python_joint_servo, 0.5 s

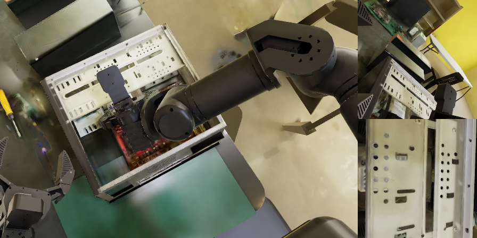R joints -83 -15 115 -88 -137 -8 -62, 528 10 54, 49 -3 -87, -4 -100 1, 106. L joints 12 22 12 -132 -16 22 -45, 493 218 233, 85 -43 -31, -53 -64 -56, 108. Camera 194 53 954, 25 -15 -96, -51 -86 0
right.servo_j([-1.449, -0.256, 2.002, -1.527, -2.399, -0.135, -1.074])
right.gripper.move(0.106)
left.servo_j([0.201, 0.388, 0.206, -2.305, -0.286, 0.381, -0.786])
left.gripper.move(0.108)

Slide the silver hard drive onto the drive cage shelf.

right.servo_j([-1.454, -0.255, 2.001, -1.534, -2.387, -0.149, -1.078])
right.gripper.move(0.108)
